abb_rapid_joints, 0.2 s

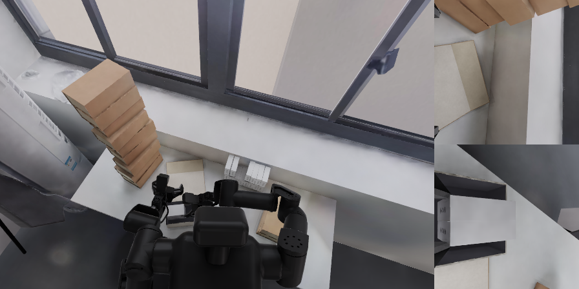R joints -54 -21 87 -109 -37 47 18, 265 157 87, -11 65 -75, 99 16 0, 50. L joints 21 13 11 -161 23 80 6, 359 235 221, 81 -9 -58, -13 -99 -4, 107. Camera -84 15 1325, 52 0 -85, 5 -100 3
T_ROB_R: MoveAbsJ [-53.7,-21.3,86.6,-109.0,-36.6,47.1,18.5], vmax, fine, tool0;
T_ROB_R: g_MoveTo 50.1;
T_ROB_L: MoveAbsJ [21.2,13.0,11.2,-161.0,23.5,79.8,5.7], vmax, fine, tool0;
T_ROB_L: g_MoveTo 106.6;

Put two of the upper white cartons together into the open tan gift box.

T_ROB_R: MoveAbsJ [-52.9,-20.8,87.4,-107.5,-35.7,45.7,18.6], vmax, fine, tool0;
T_ROB_R: g_MoveTo 40.1;
